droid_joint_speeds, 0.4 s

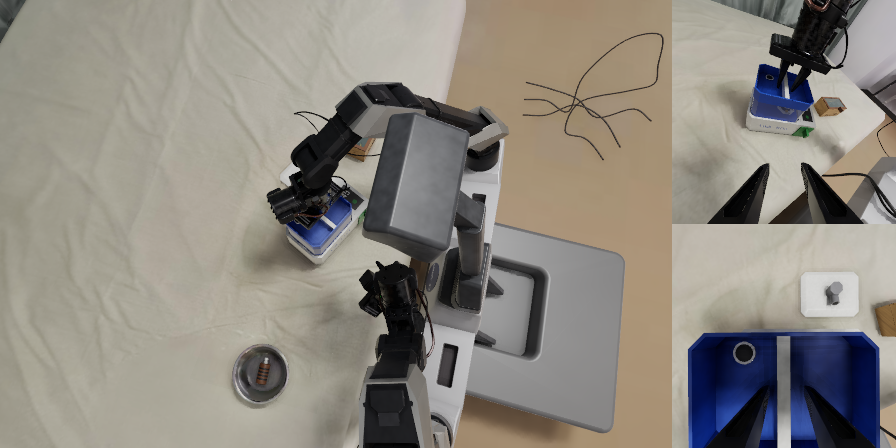R joints 43 125 -106 56 -14 68, 320 -69 161, 1 -1 -100, -43 -90 0, 32. L joints -71 91 -27 -25 24 -34, 165 42 214, 38 -54 -75, -43 -82 37, 30. Camera 207 206 1051, 7 -28 -96, -97 -26 0

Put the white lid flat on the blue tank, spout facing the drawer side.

[-0.14, -0.13, -0.31, 0.41, 0.06, -0.15, 0.47, 0.00, 0.00, 0.00, 0.00, 0.00, 0.00, 0.68]
